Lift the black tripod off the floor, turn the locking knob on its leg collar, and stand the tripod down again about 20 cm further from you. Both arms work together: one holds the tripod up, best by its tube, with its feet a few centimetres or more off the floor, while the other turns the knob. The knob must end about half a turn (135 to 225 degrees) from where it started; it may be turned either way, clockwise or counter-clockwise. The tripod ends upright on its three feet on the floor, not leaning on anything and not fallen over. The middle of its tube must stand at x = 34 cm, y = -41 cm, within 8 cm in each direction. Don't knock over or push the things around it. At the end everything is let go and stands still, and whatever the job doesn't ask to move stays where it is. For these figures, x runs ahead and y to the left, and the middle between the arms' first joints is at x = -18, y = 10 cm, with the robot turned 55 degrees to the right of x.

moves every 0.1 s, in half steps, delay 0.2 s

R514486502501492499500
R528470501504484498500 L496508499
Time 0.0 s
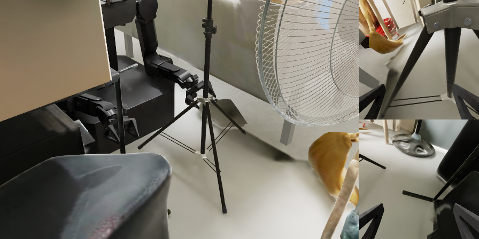C534 R450712523561537430435472429099e357707599 L536712596560535428420529447100e474707700

R548442503503476497500 L496508499
R565418504500470494500 L496506499
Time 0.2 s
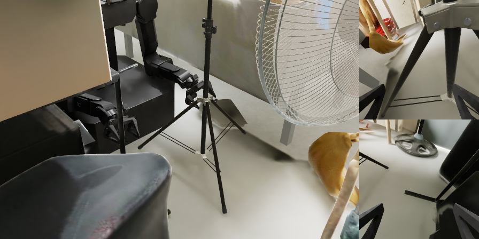C534 R452712524564538433438474426099e357707598 L536712596560535428420529447100e474707700

R572414515498472490500
R571420523498478490500
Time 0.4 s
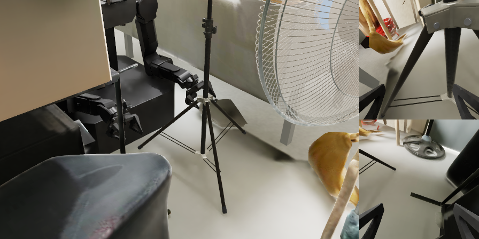C534 R457707525570540441445477420099e359706593 L536712596560535428420529447100e474707700

R572428537499482489500
R575428542499484486500
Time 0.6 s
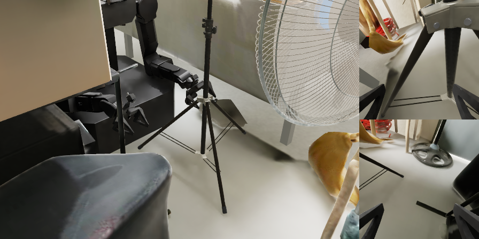C534 R464700526576538447452478415099e362706587 L536712596560535428420529447100e474707700

R580430555500486482500
R577432558500488482500
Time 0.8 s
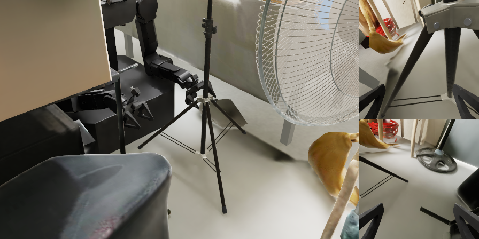C534 R471694529580536451456479413099e367706584 L536712596560535428420529447100e474707700

R566442558502492483500
R557448550499496483500
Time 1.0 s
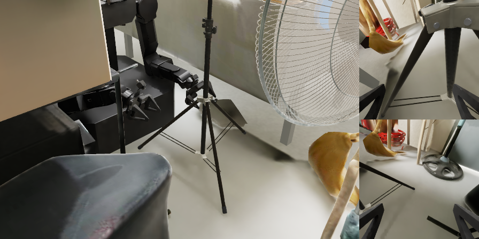C534 R478688535584531456459482410099e373707585 L536712596560535428420529447100e474707700

R550456547499496486500
R548458548501496487500
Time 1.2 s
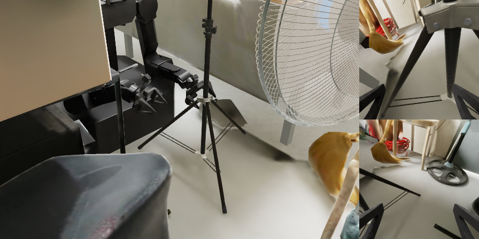C534 R484684540586527457460485410099e379708587 L536712596560535428420529447100e474707700

R548454548499498486500
R549456554499496486500
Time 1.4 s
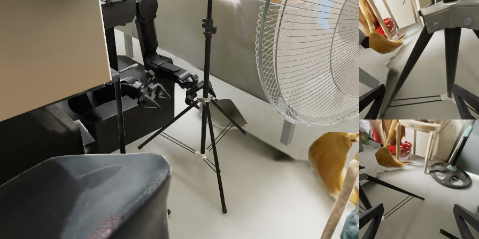C534 R489681545587525458460487409099e384708589 L536712596560535428420529447100e474707700

R547458555499496486500e540498509
R547458552500498484500e536496502
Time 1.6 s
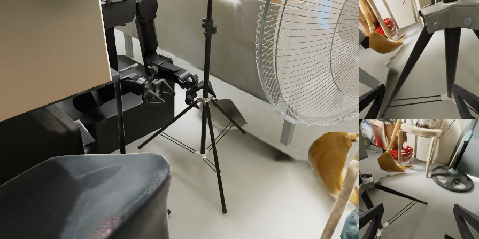C534 R493678549588521458460489409099e388709592 L536712596560535428420529447100e474707700

R549460557496496486500
R550464558499496486500
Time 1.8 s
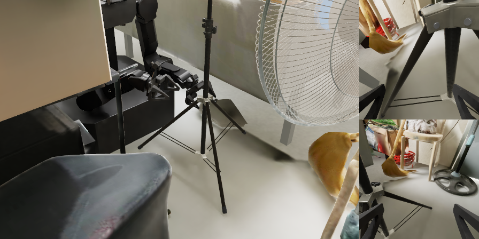C534 R498674554589517458459492409099e392709593 L536712596560535428420529447100e474707700

R550472558502494489500
R550480555502494491500e536490492
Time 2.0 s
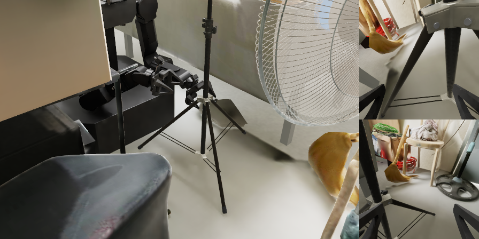C534 R502670559590511458459492409099e396709595 L536712596560535428420529447100e474707700

R546484551504494493500e531488477
R543484548498492496500
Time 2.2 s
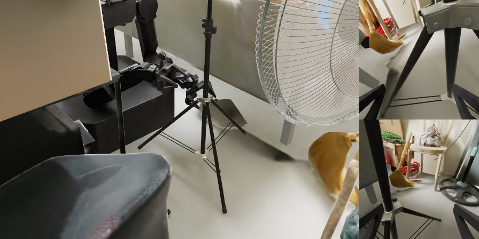C534 R506666565591507459459496409099e400708597 L536712596560535428420529447100e474707700

R533494535500496497500
R532496531503496497500e521490479
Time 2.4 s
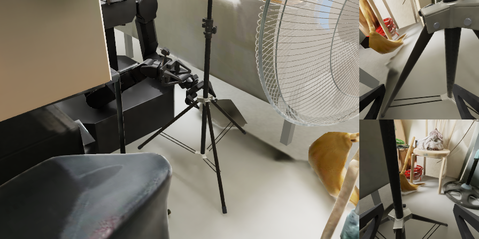C534 R510664570592504461461497408099e403707596 L536712596560535428420529447100e474707700

R527496527e518488465
R518498516493494502500
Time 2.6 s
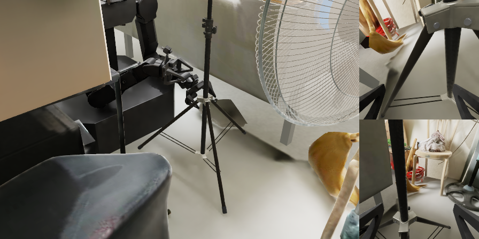C534 R512662573592502461461500408099e405707595 L536712596560535428420529447100e474707700

R512506508
R512508508499498501500
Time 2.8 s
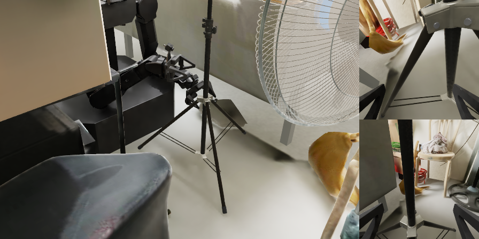C534 R515660576593501463463500407099e407706593 L536712596560535428420529447100e474707700

R515504510e509488465
R515504510501498501500e510486458
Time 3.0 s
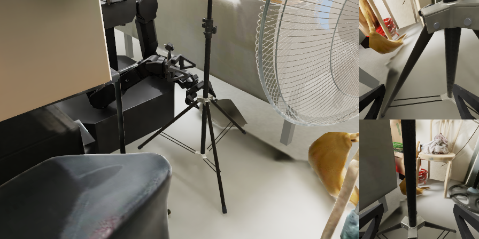C534 R515660577593500464464500407099e408705592 L536712596560535428420529447100e474707700

R516500512496494502500
R513506509
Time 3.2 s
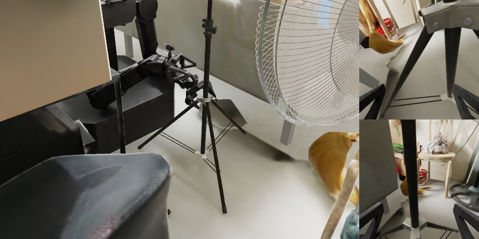C534 R516660578593500463463502407099e408704590 L536712596560535428420529447100e474707700

R512508508
R509506502e504490474
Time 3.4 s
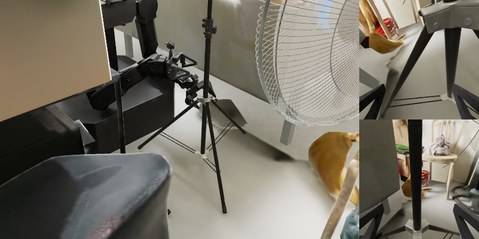C534 R517659579594499465465501406099e409704588 L536712596560535428420529447100e474707700

R507504501e504490474
R507504501494498500500
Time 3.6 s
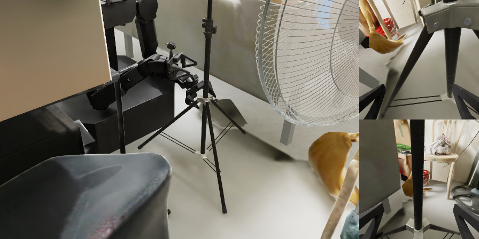C534 R517659579594500465465502406099e410703587 L536712596560535428420529447100e474707700

R502512494
R504514496
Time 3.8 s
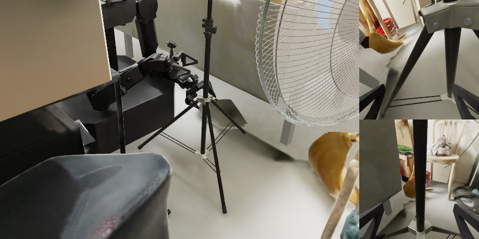C534 R518658580594498465465501406099e410702585 L536712596560535428420529447100e474707700

R502510494
R501504496
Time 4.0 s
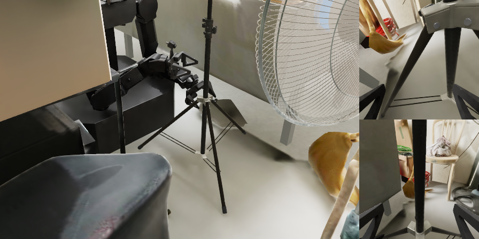C534 R518659580594498465465501406099e410702585 L536712596560535428420529447100e474707700

hold
hold
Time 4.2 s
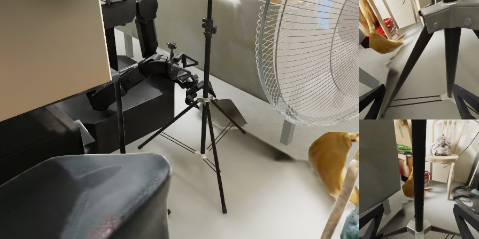C534 R518660580594499465465501406099e410702585 L536712596560535428420529447100e474707700

hold
Re502488470
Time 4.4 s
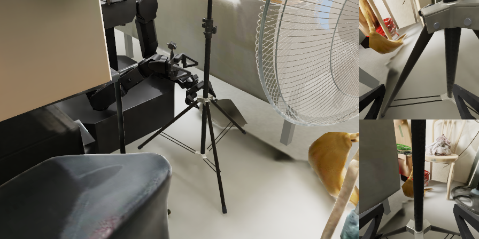C534 R518660579594499465465500406099e410702585 L536712596560535428420529447100e474707700

Re505476443
R503494503494498500500e508466427
R502494504e513464434
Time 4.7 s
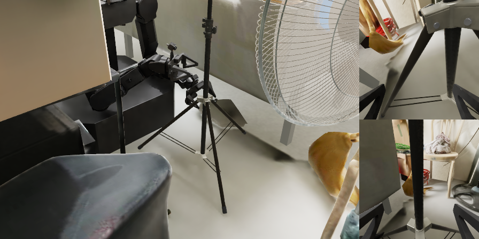C534 R518661579593500464464502407099e410701582 L536712596560535428420529447100e474707700

R502500507e514458430
R499504499e514450421
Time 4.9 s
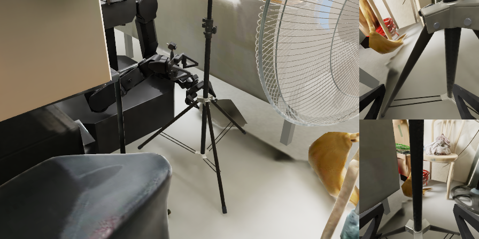C534 R518660579594499465465501406099e411698576 L536712596560535428420529447100e474707700

R497502497e518442420
R497502497e521440425
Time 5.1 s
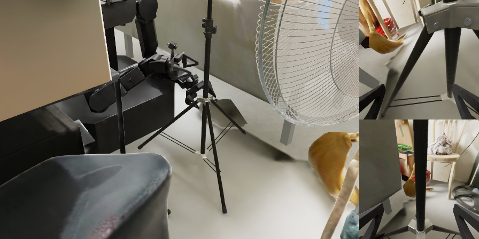C534 R519660580594499465465501406099e412695571 L536712596560535428420529447100e474707700

R496502499e523436429
R496502496e524430431
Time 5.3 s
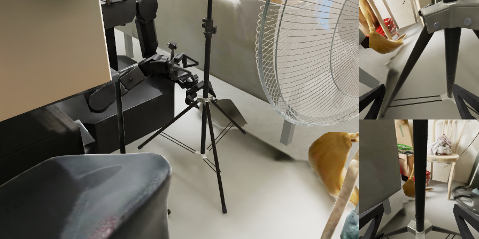C534 R519660580594499466466501406099e414691565 L536712596560535428420529447100e474707700

R494500498
R494500498
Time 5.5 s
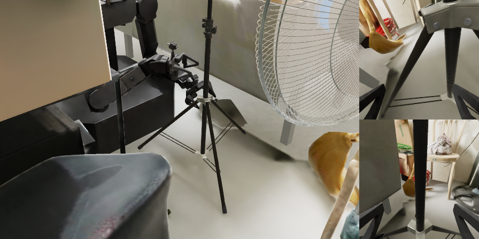C534 R519660580594500465466501406099e416687561 L536712596560535428420529447100e474707700

R495506493
R497508495
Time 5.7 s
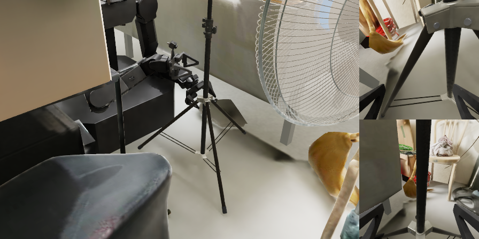C534 R519659580594499466466500406099e417684557 L536712596560535428420529447100e474707700

R498500493
R500498497
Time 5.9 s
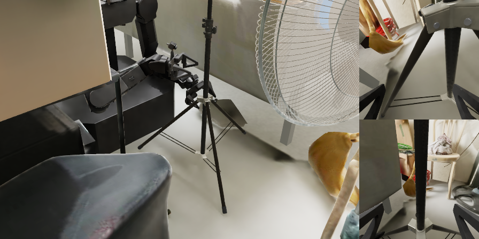C534 R518660580594500466466501406099e417683557 L536712596560535428420529447100e474707700

hold
hold
